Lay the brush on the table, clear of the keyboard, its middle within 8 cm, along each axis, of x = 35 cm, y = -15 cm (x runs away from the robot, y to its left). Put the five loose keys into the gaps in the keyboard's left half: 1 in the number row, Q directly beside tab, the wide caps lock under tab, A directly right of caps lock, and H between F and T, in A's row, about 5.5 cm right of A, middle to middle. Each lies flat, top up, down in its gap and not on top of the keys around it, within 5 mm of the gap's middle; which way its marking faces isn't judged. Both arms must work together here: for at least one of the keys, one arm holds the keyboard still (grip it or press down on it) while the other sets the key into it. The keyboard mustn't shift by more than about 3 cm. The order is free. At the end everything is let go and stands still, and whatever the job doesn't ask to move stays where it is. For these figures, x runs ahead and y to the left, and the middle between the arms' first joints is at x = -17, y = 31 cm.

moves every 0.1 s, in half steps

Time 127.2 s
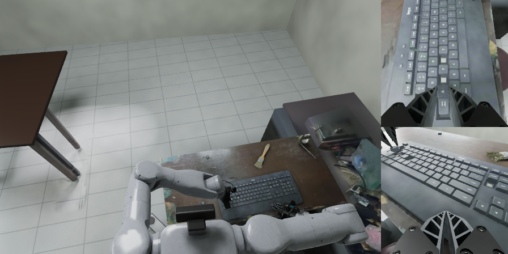C555 R600813340445561556571500570000e620698293 L544807347542590510522500402015e448713339

R502504500 L499516496
R502504500 L499516494
R502504500 L499514494
R502504500 L499508496
R502504500 L497506496
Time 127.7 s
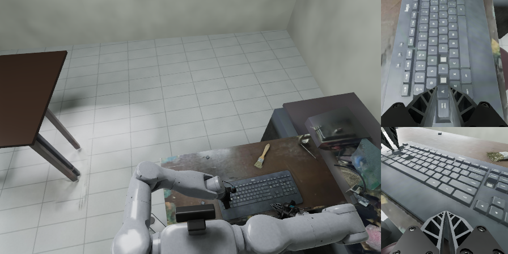C555 R600813340445561556571500570000e620698293 L545809347542590510522500402015e449714339

R502504500 L499504496
R502504500 L499504496
R502504500 L497504496
R502504500 L497504496
R502504500
R502504500
R502504500
R502504500
R502504500
R502504500
R502504500
R502504500 L500500500500502500514
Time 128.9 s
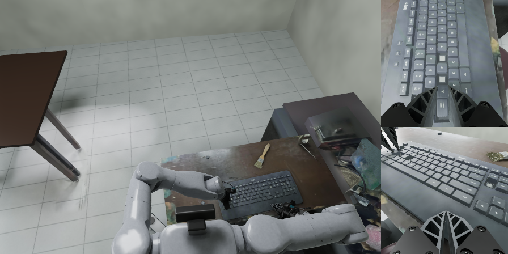C555 R600813340445561556571500570000e620698293 L544810347542591509522500402016e449714339

R502504500 L500500500500502500506
R502504500
R502504500 L501498504
R502504500
R502504500
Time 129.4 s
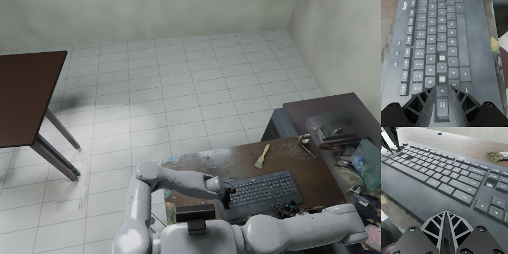C555 R600813340445561556571500570000e620698293 L544810347541591509521500402021e448714339

R502504500
R502504500
R502504500
R502504500
R502504500
R502504500
R502504500
R502504500
R502504500
R502504500
R502504500
R502504500
R502504500
R502504500
R502502498 L492484499500492500500
L484468498500486500500
L451464494500468500500
L422468492500452500500
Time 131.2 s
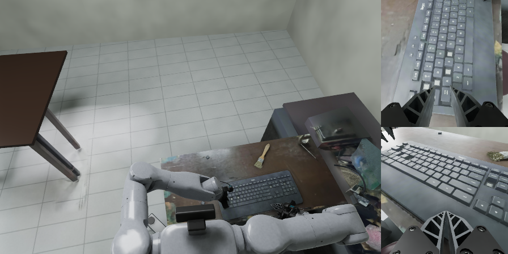C555 R600813340445562556571500570000e620698292 L537804347539591517538502407021e441715337

L399488481498442498500
L392500480498436498500
L394518476496436499506
L404524476496438499506
L429532481496450501500
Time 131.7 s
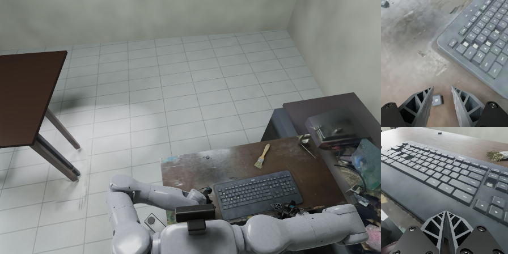C555 R600813340445562556571500570000e620698292 L513806345525590535581501441026e422723328

L456534486496462501500
L481520490498482500500
L493508495
hold
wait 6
L498506500
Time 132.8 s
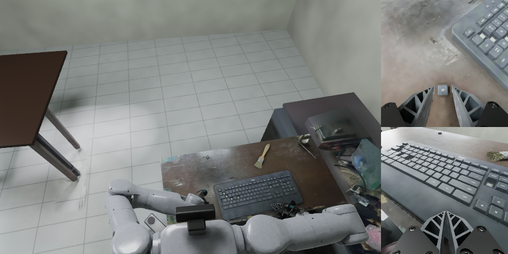C555 R600813340445562556571500570000e620698292 L509809343520591537587500451026e421727325

L500512500
L500520500
L502524498500498500500
L502522498
L501518496
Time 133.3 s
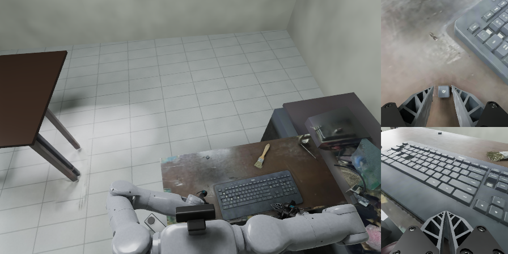C555 R600813340445562556571500570000e620698292 L509814344520590538588501452026e422729324

L502510498498500498473
L501506496498500498473
L500502498500500500485
L500502498500500500485
L500502498500500500485
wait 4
L504482499500508500490
L508462501500514500490
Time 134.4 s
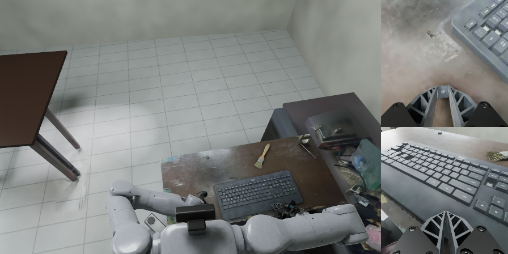C555 R600813340445562556571500570000e620698292 L509813342521591536586500449015e422727325

L536442515500534500490
L566432526502554500490
L594442538504568497490
L608462542504576497490
L605488545506570499490
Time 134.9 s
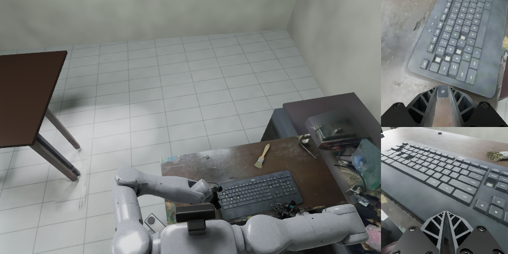C555 R600813340445562556571500570000e620698292 L529803347538591518546498411015e431716334

L598506540506562501490
L566524526502540502490
L541528521502520502490
L517520510502508502490
L508504503
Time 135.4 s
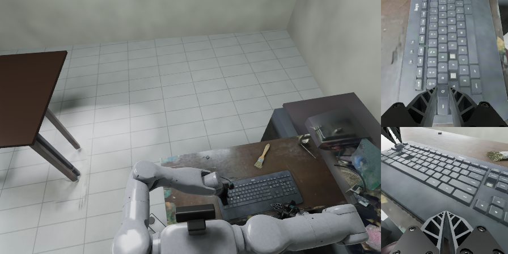C555 R600813340445562556571500570000e620698292 L542807351541591509522500402015e446713339

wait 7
L502500502
L502504500
L502508500
L500512498
L498512498
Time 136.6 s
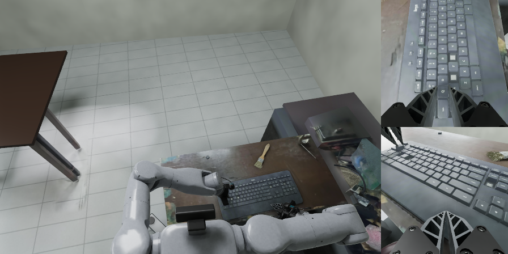C555 R600813340445562556571500570000e620698292 L542808351541591510522501402015e447713339

L498512498
L500508498
L499506496
L497504496
L498504498
L498504498
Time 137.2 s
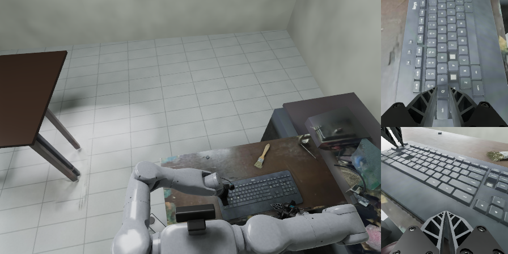C555 R600813340445562556571500570000e620698292 L542809351541591509521500402015e447714339

hold
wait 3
L500500500500500500514
L500500500500500500506
hold
hold
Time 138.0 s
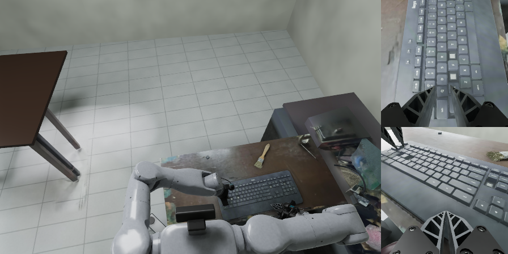C555 R600813340445562556571500570000e620698292 L542810351541591509521500402021e447714339

hold
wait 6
L489484493
L478468489
L450464472500502498500
L426468459500504498500
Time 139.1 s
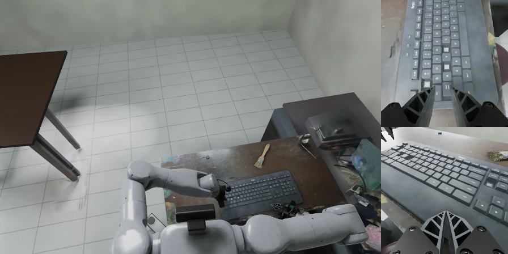C555 R600813340445562556571500570000e620698292 L535805346542591508520500402021e439711338

L398482445500506500500
L389490438502506500500
L382502431500506502504
L382508431498506502500
L393516437498504500500
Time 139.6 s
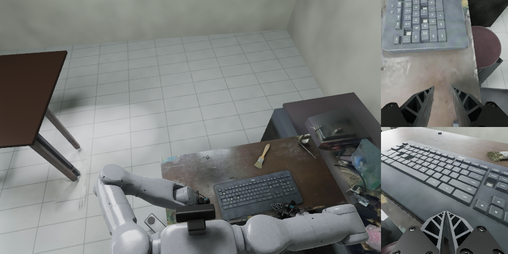C555 R600813340445562556571500570000e620698292 L508805330542590506514500401024e416705331

L404520444500504500500
L430524459
L452526472498502502500
L478516487
L493506495
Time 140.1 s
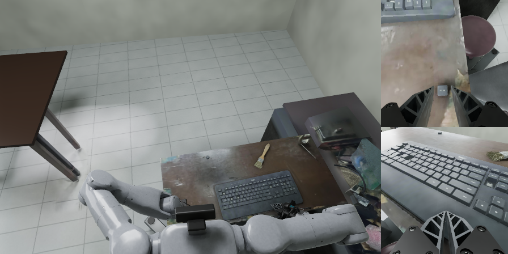C555 R600813340445562556571500570000e620698292 L495810323542591505512500401024e407703324

hold
hold
L500504502
L500510502
L500518500
L500522500
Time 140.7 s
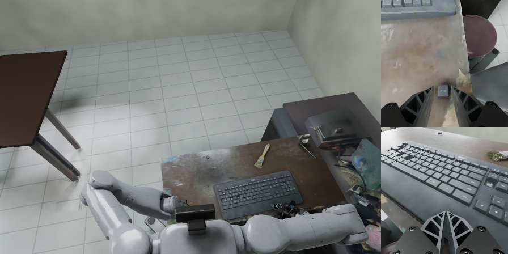C555 R600813340445562556571500570000e620698292 L495812323542591505512500401024e407704325

L498520500
L500516500
L500510498500500500475
L500504498500500500475
L500500500500500500485
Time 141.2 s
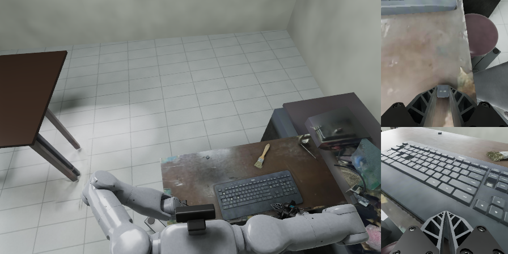C555 R600813340445562556571500570000e620698292 L495815323542591505512500401015e408706325

L500500500500500500485
L500500500500500500485
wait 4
L505480505
L511460509
L543444533502498500490
L568442554502496498490
L599450576504496497490
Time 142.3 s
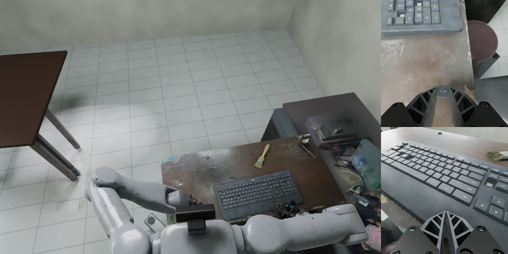C555 R600813340445562556571500570000e620698292 L504805329541591505515499401015e413703329

L608464585504494499490
L618480587504494497490
L618492585502494498490
L609506576500494498490
L600514568
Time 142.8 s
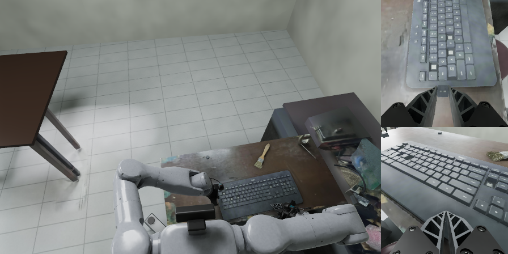C555 R600813340445562556571500570000e620698292 L531803350541591508520500402015e434707338

L569524545500498500490
L546526530
L524518513
L508508503
hold
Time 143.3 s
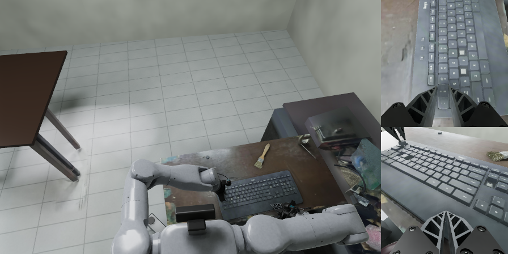C555 R600813340445562556571500570000e620698292 L539807356541591509521500402015e445711339

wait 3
L502502498
L502504498
L502508498
L500510498
L500510498
L500508500
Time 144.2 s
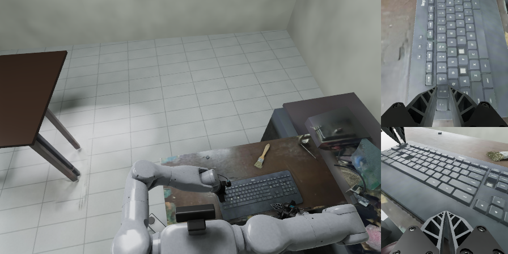C555 R600813340445562556571500570000e620698292 L539809355541591509521500402015e445712339

L500506500
hold
hold
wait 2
L500500500500498500514
L500500500500498500506
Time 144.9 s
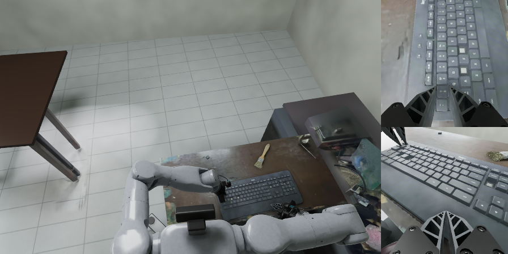C555 R600813340445562556571500570000e620698292 L539810355541591509521500402020e445712339

hold
hold
hold
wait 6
L496484515
L490468528500496500500
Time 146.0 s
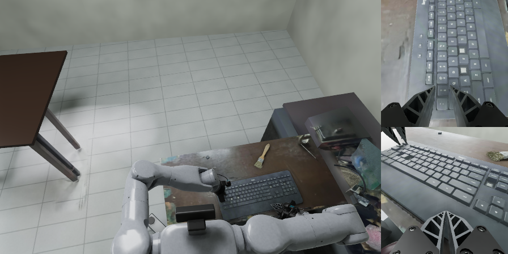C555 R600813340445562556571500570000e620698292 L538808356541591509522499403021e445711339

L477464572502488500500
L467470599502482500500
L453482631502476500500
L450490642502472500500
L447500652502470502504
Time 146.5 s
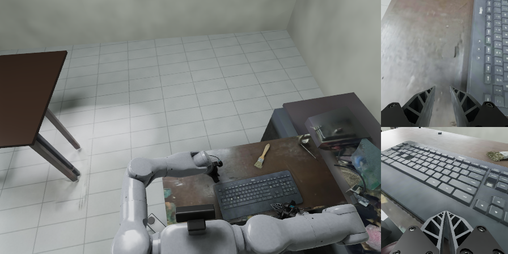C555 R600813340445562556571500570000e620698292 L528804383539591516540499408022e444708340

L453506645502470500500
L457516631502472500500
L459524614502474502500
L471528583502480502500
L481530557500484502500
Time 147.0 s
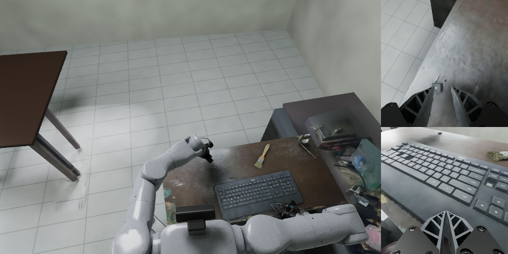C555 R600813340445562556571500570000e620698292 L518808411534591525559500419024e455713339

L493520525500492500500
L501506508
hold
hold
hold
L500506500500504500500
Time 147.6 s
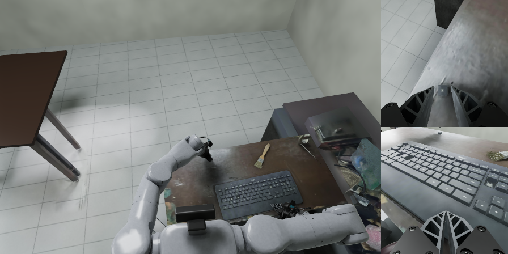C555 R600813340445562556571500570000e620698292 L518810413534590526561500420024e461716338

L500512500500508500500
L498520500500510502500
L500522500500510502500
L500520500
L500518500
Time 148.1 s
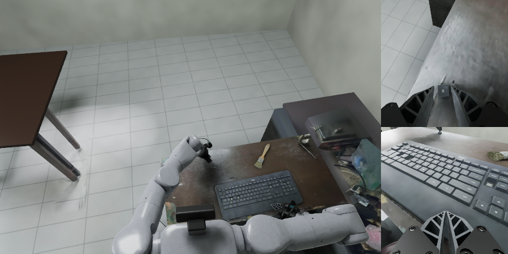C555 R600813340445562556571500570000e620698292 L518814414536591523555500417024e468720335

L500510500500500502475
L502504498500500502475
L502500500500500500485e494498503
L500500500500500500485
L500500500500500500485
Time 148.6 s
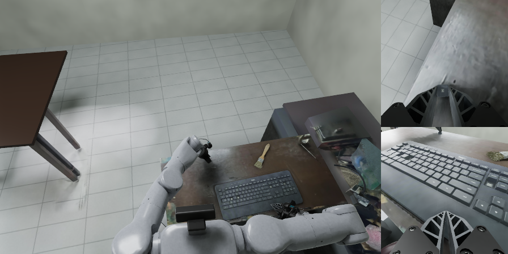C555 R600813340445562556571500570000e620698292 L518815414535591524556500417016e469721334

hold
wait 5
L503484494
L507468489
L522450465500508498490
L534444449500510498490
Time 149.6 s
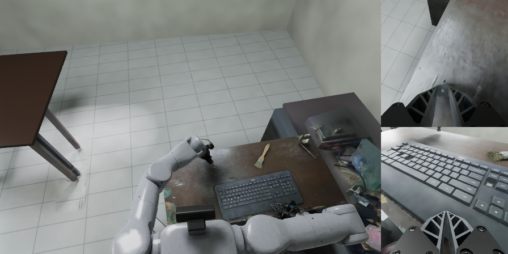C555 R600813340445562556571500570000e620698292 L520811410534591523555501416016e459715338

L554452420500516498490
L561460409502518498490
L570472390500520498490
L574478385500522498490
L577486381498524498490
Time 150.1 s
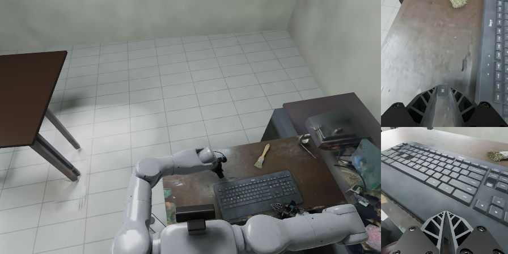C555 R600813340445562556571500570000e620698292 L535803386538591518541500409016e450708340

L575492381500522500490
L576500385500520500490
L573506383498520498490
L562510403498516498490
L555516414498514498490
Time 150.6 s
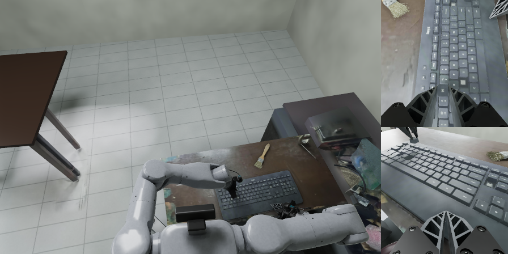C555 R600813340445562556571500570000e620698292 L554804357541591510524500403016e457712339

L539522440500508500490
L525526458e527510494
L510516481e514502498
L501504496
hold
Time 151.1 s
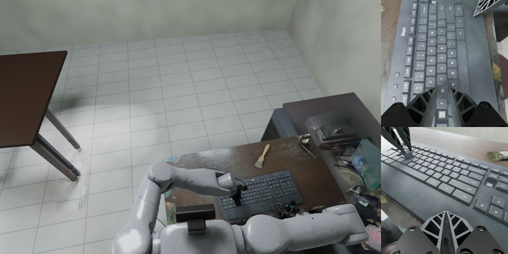C555 R600813340445562556571500570000e620698292 L558807350541591509522500402016e462714338

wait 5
L500502500
L498504500
L498508500
L498512500
L498514498
L499512496
L501508496
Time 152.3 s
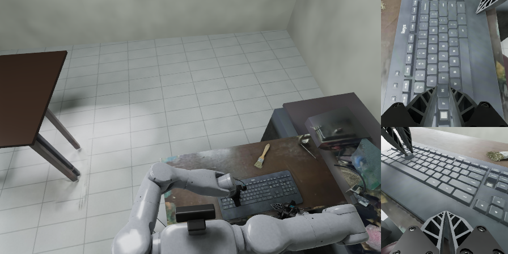C555 R600813340445562556571500570000e620698292 L558809350541591510522500402016e462715338

L501504496
hold
hold
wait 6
L500500500500500500514
L500500500500500500506
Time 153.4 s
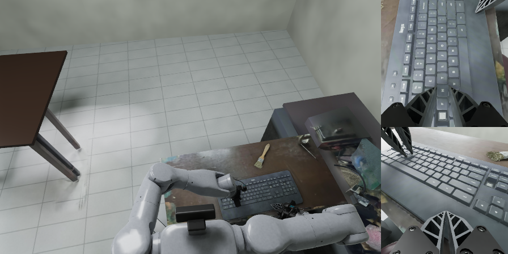C555 R600813340445562556571500570000e620698292 L558810350541591509522500402020e462715338

hold
hold
hold
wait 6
R500492500 L493482505500500500506
R502482500 L483464510500500500506
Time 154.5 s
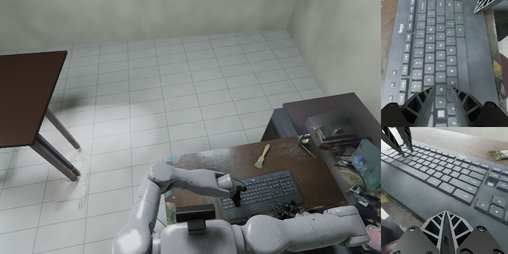C555 R600813340445563555571501570000e621698291 L557809349541591509521500402023e461715338

R508464499502502500514 L456448534500500500511
R513450504504502501508 L432444551502500500508
R521442507506504501516 L408450569502498500511
R525442505504504501510 L400456570502498500508
R524446499502504502520 L399468572502498500508
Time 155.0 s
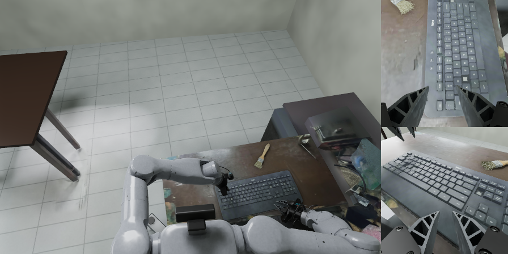C555 R604801339444562555571501571021e621694270 L538797361542590508520499402041e444703341

R522450495502502500514 L404474565
R516462496502502500520 L424482552
R514470496502502500514 L443486540
R506484497502500500508 L470492520
R502494500 L487496512
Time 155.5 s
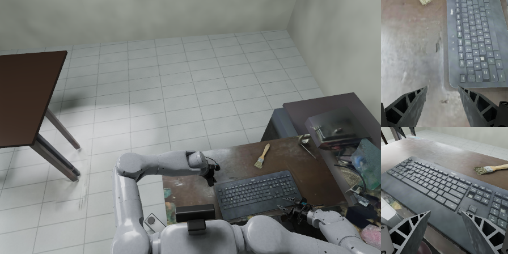C555 R607794338445562556572501570044e619692262 L525794370542591508521499402044e435697340

L498498502
hold
L499498504
L499498504
hold
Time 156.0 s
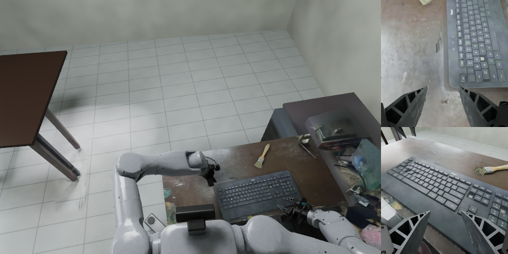C555 R607794338445562556572500570045e619692262 L525794370542591508521499402044e435697340

hold
hold
hold
hold
hold
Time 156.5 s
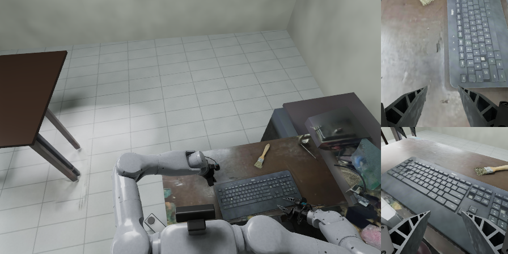C555 R607794338445562556571500570045e619692262 L524793371542591509521500402044e435697340

hold
hold
hold
hold
hold
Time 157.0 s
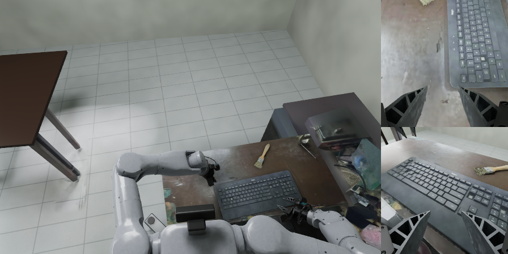C555 R607794338445562556571500570045e619692262 L524793371542591509521500402044e435697340

done
